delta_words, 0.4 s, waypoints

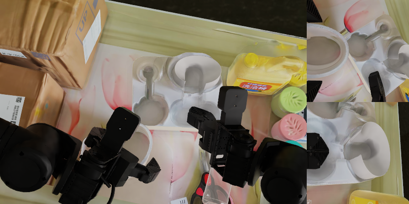R 103 934 187, -28 82 50, 96 28 7, 0. L -50 862 94, 18 94 29, 84 0 -54, 108. Camera 958, 0 97 23, 100 0 0

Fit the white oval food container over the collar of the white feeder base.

R right 0 L right 3 down 11 away 3 tipaway 0
